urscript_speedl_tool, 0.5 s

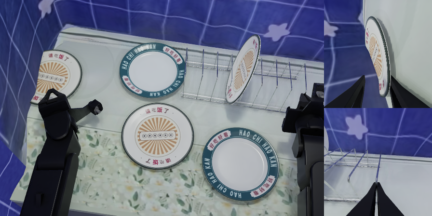R 335 725 414, 16 37 91, 99 -6 -15, 2. L -277 786 450, -35 34 87, 13 94 -31, 38. Camera 811, 0 88 47, 100 0 0

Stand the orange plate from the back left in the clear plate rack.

speedl(in_tool([0.000, 0.000, 0.000, 0.00, 0.00, 0.00]), a=5) # right
rq_move(255) # right
speedl(in_tool([0.000, 0.000, 0.000, 0.01, 0.00, 0.00]), a=5) # left
rq_move(255) # left
